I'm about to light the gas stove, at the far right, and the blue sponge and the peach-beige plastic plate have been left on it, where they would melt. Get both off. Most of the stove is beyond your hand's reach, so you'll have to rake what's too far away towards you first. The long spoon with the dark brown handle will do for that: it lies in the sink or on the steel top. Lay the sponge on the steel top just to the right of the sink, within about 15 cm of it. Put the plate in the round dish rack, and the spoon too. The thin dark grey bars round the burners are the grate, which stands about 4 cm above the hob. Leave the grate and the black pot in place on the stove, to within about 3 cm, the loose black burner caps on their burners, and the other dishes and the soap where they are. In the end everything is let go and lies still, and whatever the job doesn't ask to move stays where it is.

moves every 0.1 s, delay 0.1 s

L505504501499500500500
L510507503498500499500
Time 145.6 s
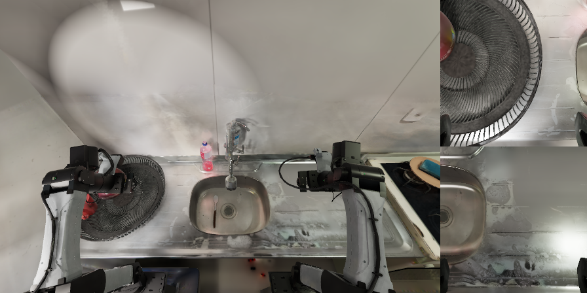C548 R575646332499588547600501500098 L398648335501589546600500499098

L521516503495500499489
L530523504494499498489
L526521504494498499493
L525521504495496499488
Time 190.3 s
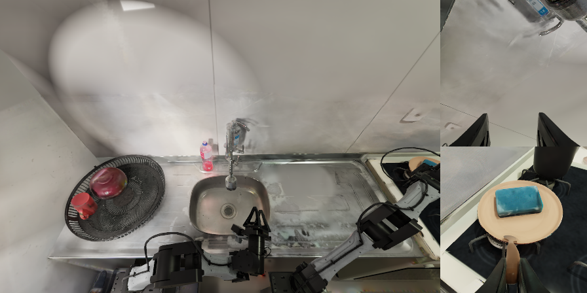C548 R715666351578543546551499414011 L529671318517487598438421500039

R475493500496499507490
R476494501496499507490
R478495501496499506490
R480497501496499506490
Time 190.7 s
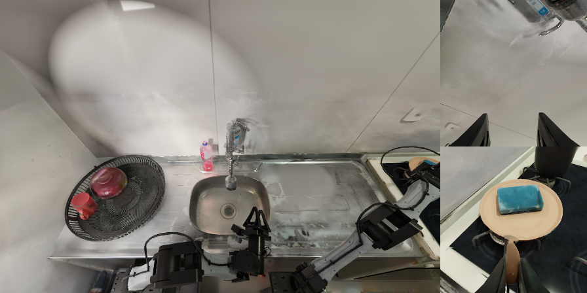C548 R714665351577545546551499414011 L529671318517487598438421500039

R481497501497499506490
R481496501497499505490
R482496501497499505490
R483497501497499505490
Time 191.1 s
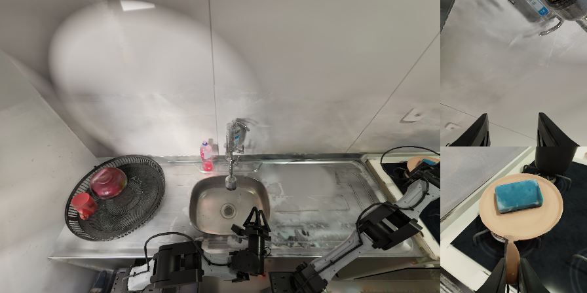C548 R712664351576546545552499414011 L529671318517487598438421500039

R488501500498499504490
R495502499
R502499498
R504494498
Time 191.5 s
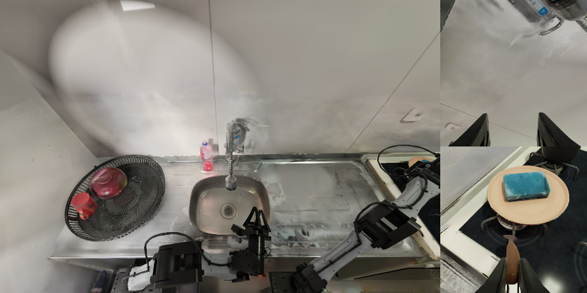C548 R707665352573552545553499415011 L529671318517487598438421500039

R505492498502501497490
R504493499502501497490
R503493500502501497490
R503493501
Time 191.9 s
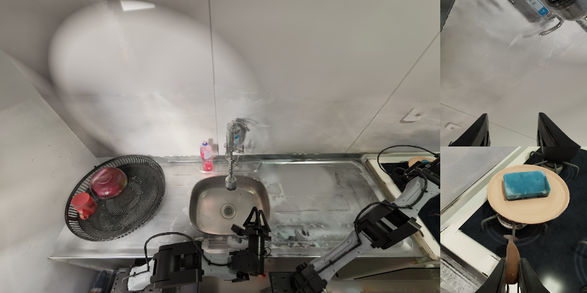C548 R707666352573552545553499415011 L529671318517487598438421500039

R503493501
R502495501
R501496501
R501497500
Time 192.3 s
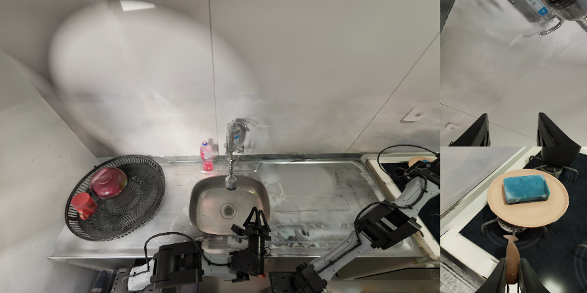C548 R708665352573550545553499415011 L529671318517487598438421500039

hold
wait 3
R500498500
hold
hold
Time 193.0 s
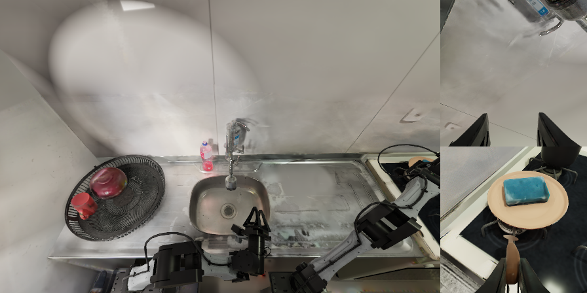C548 R708664352574550546553499415011 L529671318517487598438421500039

hold
R499494499
R498489499501500499490
R504488498503500495490
R511492498505501493490
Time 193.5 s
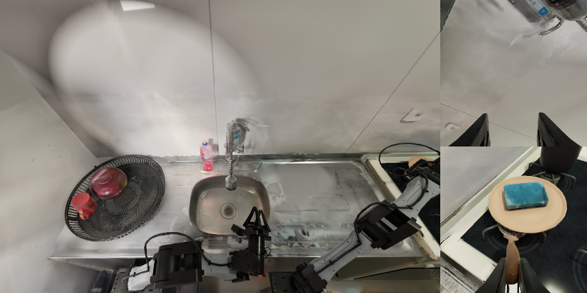C548 R708661352575548546553500415011 L529671318517487598438421500039

R522503499506501491490
R530514499506502490490
R530527500504502493490
R528544502
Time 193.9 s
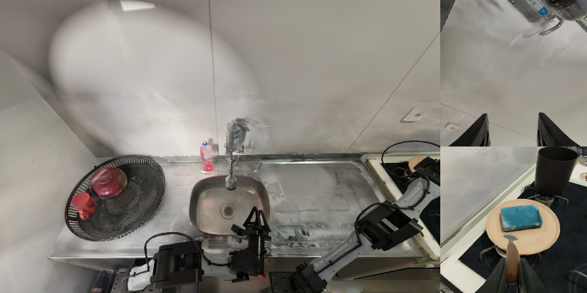C548 R713654352581535548551500414011 L529671318517487598438421500039

R521559505498501504490
R516564505496500507490
R508552503495500508490
R502538501496500507490
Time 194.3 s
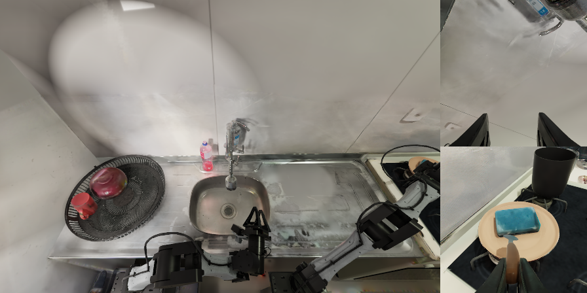C548 R717662353581533548551500414011 L529671318517487598438421500039

R496528500495500507490
R493526499495499509490
R492526499495499509490
R491521499495499508490
